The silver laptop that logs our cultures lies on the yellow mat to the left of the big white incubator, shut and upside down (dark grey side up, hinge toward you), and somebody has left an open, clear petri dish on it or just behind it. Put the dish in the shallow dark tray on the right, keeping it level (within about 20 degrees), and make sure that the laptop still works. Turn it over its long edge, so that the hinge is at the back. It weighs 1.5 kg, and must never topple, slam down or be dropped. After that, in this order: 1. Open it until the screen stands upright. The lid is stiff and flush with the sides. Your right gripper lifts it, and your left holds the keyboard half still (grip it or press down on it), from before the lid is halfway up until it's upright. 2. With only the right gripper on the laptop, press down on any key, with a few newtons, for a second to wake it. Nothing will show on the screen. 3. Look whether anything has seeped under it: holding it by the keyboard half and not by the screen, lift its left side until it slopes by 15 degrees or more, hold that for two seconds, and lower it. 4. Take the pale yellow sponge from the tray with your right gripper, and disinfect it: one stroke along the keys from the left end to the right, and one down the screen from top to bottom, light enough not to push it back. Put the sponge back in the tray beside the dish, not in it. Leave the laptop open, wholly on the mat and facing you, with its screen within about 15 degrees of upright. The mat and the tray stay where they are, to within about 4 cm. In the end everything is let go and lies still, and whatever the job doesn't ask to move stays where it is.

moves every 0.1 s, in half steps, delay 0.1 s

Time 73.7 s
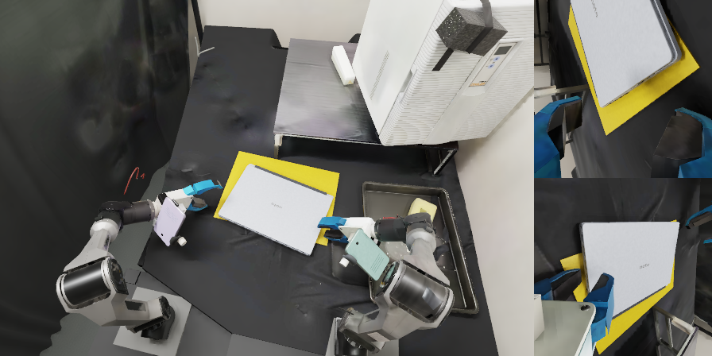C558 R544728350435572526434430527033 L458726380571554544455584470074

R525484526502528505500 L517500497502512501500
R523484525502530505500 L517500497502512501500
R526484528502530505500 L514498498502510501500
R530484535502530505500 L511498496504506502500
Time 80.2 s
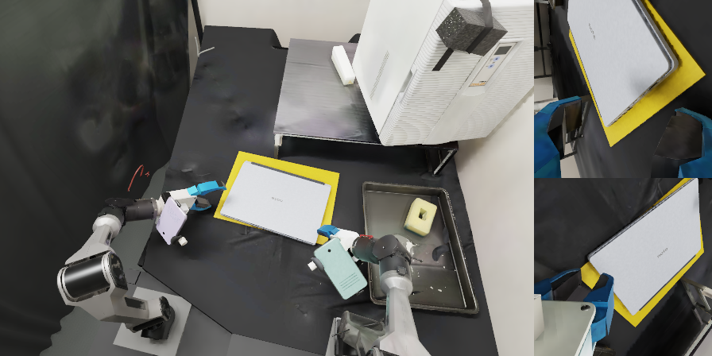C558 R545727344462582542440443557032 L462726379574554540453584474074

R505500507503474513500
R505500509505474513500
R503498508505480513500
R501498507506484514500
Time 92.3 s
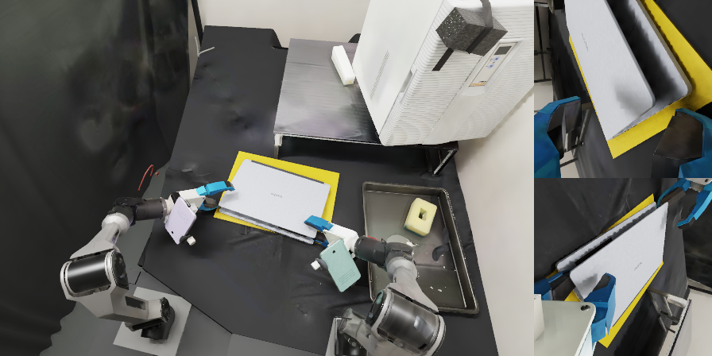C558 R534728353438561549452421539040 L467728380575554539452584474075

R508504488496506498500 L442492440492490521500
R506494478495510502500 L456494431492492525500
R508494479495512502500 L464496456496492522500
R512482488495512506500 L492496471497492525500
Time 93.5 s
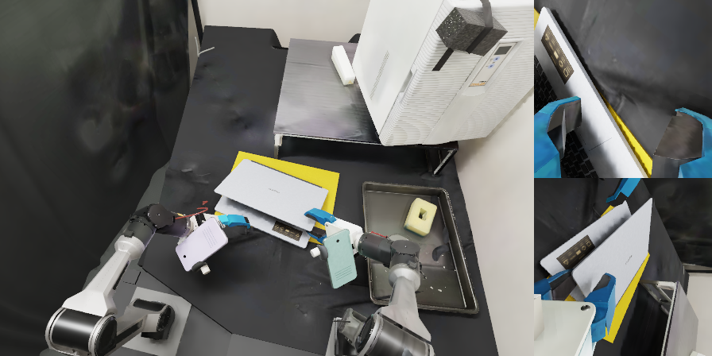C558 R532713352435555553475419553040 L478731348553583517426555463075

R542460536494526508500 L530464548511486514500
R542462536495526506500 L533468552510488512500
R543462539495526506500 L540468551511488510500
R543464539496524507500 L538468550512488508500
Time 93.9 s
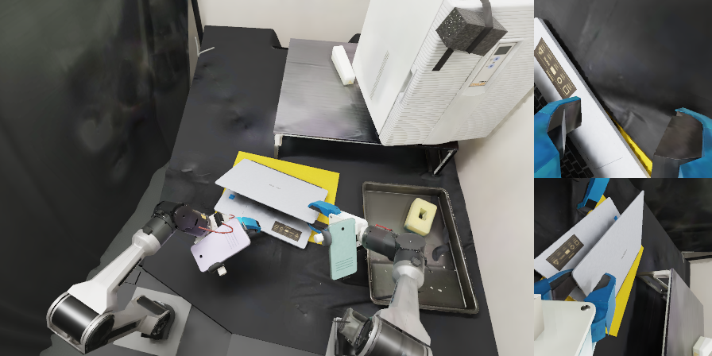C558 R533708355436553556487421560040 L484731346543589514419544461075

R540474533499520502500 L524468550512488504500
R536482527504514497500 L522466551513490502500
R533488523504512495500 L521466548512492499500
R533490523505510494500 L522466546512492499500
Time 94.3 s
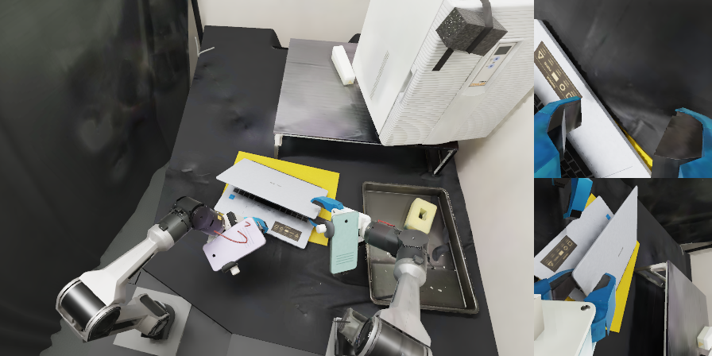C558 R534705357437552558494423563040 L488732345536592513417538459075

R533490523505510494500 L522468546513492497500
R533490523505510494500 L522468546513492497500
R531492522505510494500 L524468547513492497500
R531496519505510494500 L524466547513492497500
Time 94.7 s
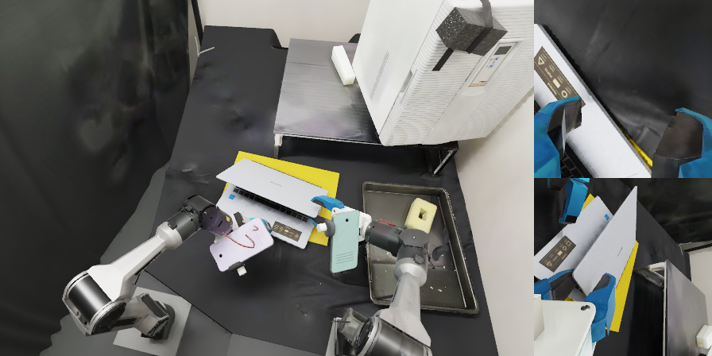C558 R535704357437552558495423563040 L491732345533594512416535459075

R526500515504508493500 L518466549512492495500
R522500513504506493500 L514466549512492493500
R517502511503506495500 L509464549513494491500
R513502506 L508464551513494491500
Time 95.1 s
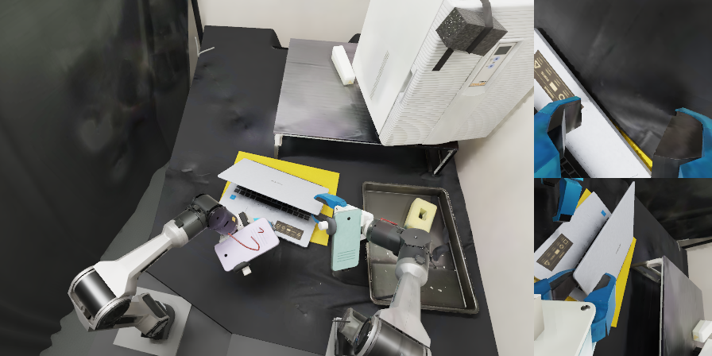C558 R537703359439552560495422562040 L492732344530595511415532458075

R507504504 L508464551513494491500
R503504499 L510464552516494490500
R501506498 L507470544513494491500
R501506498 L506478534510496494500
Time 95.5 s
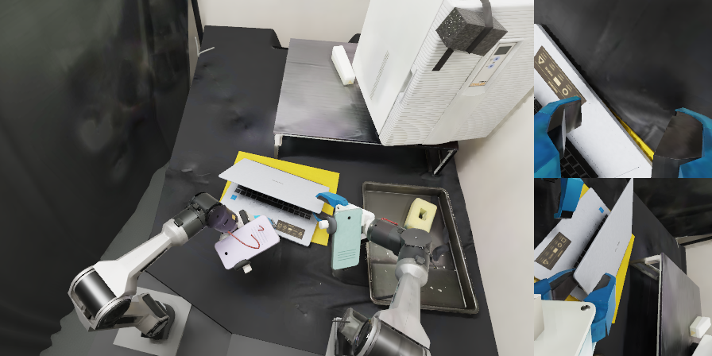C558 R538703360441552562495421562040 L493731347532594514416534458075

R501504498 L505484522507498495500
R499506497 L504488511
R499504497 L503496504
R499504497
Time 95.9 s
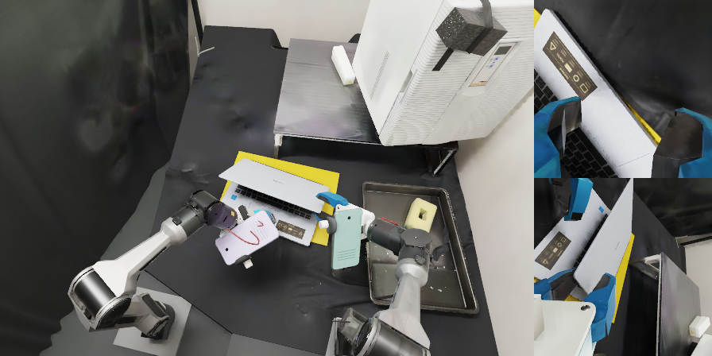C558 R538703360441552562495421561040 L494729351533593517418538458075

R499504497
R499504497
R499504497
R498504499
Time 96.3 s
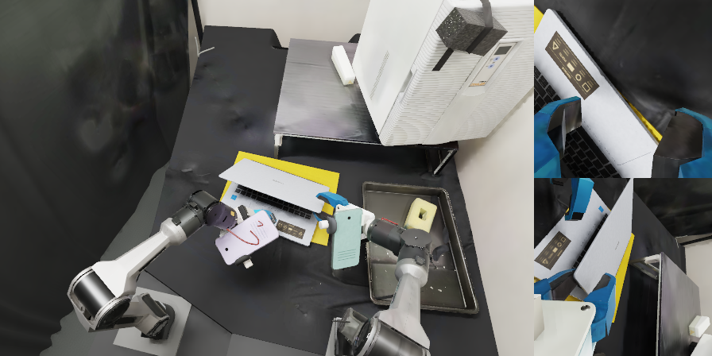C558 R538703360441552562495421561040 L494728351534592518418538458075

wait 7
L499502515500506500460
L498504532499512502460
L514514545500510500460
L533522547499506502460
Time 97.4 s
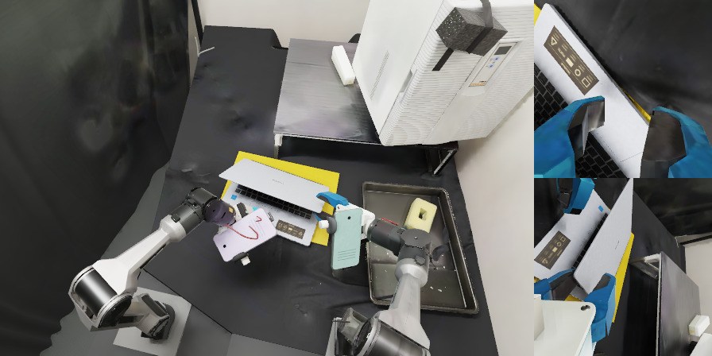C558 R538703360441552562495421561040 L493729355534592517416538462029

L539532539497502501472
L540532537498500499490
L533530523
L527528513
